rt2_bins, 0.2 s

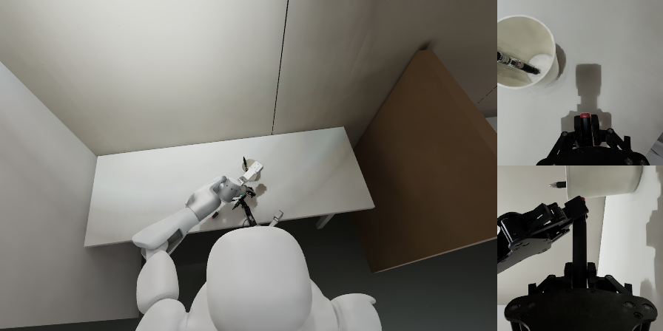R 486 26 92, 93 36 0, 0 0 -100, 15. L 541 -14 98, 36 -35 -87, -69 -72 0, 13. Camera 47 24 1247, 48 -3 -88, -8 -100 0

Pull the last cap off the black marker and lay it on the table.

0 129 126 127 128 128 127 255 132 123 127 128 129 128 255
